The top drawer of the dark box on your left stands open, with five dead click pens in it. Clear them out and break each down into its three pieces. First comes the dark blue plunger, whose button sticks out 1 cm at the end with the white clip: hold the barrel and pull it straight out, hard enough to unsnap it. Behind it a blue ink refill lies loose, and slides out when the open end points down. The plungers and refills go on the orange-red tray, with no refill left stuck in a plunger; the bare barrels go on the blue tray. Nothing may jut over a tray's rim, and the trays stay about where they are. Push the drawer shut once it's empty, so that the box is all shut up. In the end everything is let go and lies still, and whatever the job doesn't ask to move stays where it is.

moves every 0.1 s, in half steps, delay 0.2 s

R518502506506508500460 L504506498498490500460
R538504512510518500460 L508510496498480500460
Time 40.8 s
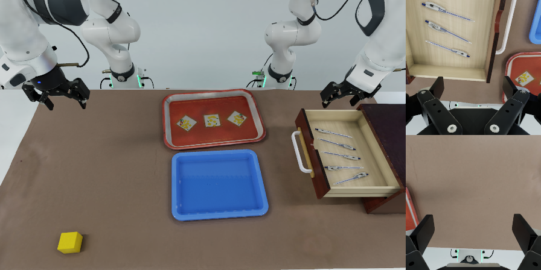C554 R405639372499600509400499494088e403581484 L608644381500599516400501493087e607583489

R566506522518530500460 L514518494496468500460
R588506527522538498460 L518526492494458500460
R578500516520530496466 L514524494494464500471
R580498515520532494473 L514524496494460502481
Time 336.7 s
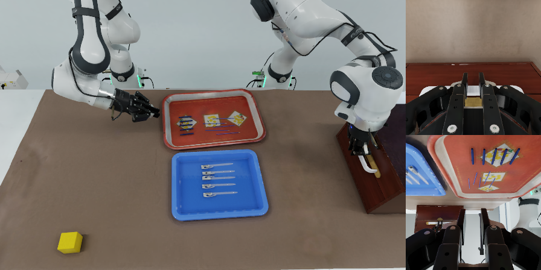C554 R462679403582556509489499599020e404578499 L636686365524597499502500600019e570599473

L396368507
L410358509
L416356509
L438400510
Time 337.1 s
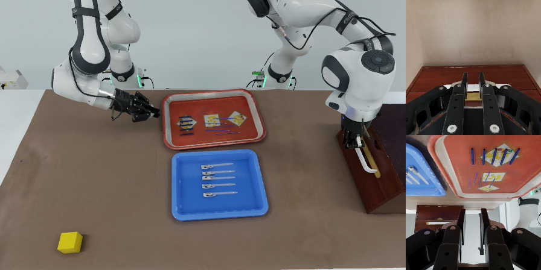C554 R462679403582556509489499599020e404578499 L623671364526597499503500600019e567598478

L454444510e510486518
L468480512e510488514
L472498514502496504500
L468500512502496504500
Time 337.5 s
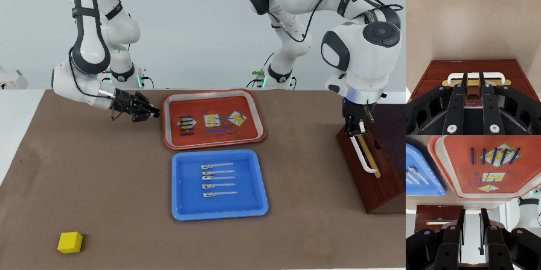C554 R462679403582556509489499599020e404578499 L618656363527596498503501600019e567597480

L466502512502496504500
L466502512502496504500
L466502512502496504500
L468500510502496504500
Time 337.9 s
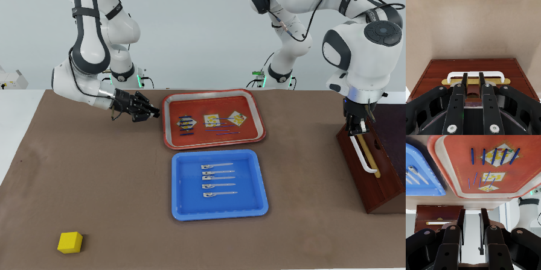C554 R462679403582556509489499599020e404578499 L618655364528596499502501600019e568596480

L468500510500496504500
L472500508
L476498508
L480498508
L482498508
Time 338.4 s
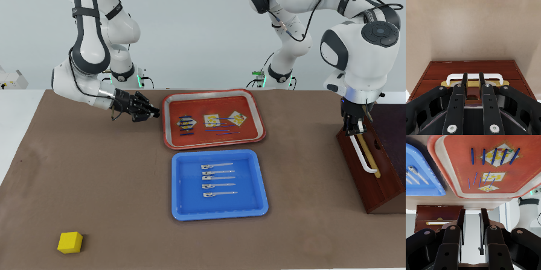C554 R462679403582556509489499599020e404578499 L617656364527596499502500600019e568596480

L482498508
L482500508
L484500508
L490500508
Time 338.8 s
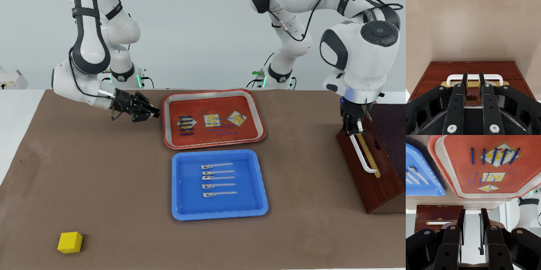C554 R462679403582556509489499599020e404578499 L616655364527596499501501600019e568596481

L496500506
L498500506
L498500506
L498502506
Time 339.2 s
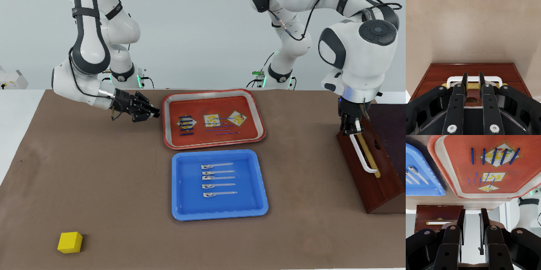C554 R462679403582556509489499599020e404578499 L614655364526596499501501600019e568596481

L498502506
L498502506
L498502504
L498502504
L498502504
L498502504
L498502504
L498502504
L498502504
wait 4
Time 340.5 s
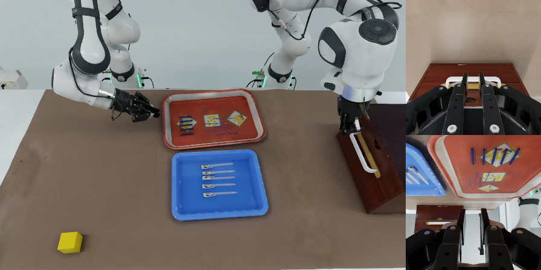C554 R462679403582556509489499599020e404578499 L614655365526597499501501600019e568596482

hold
hold
hold
hold
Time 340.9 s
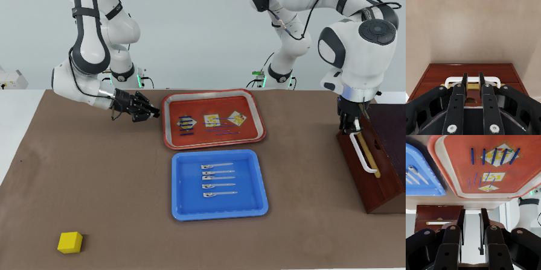C554 R462679403582556509489499599020e404578499 L614655365526597499501500600019e568596482

done
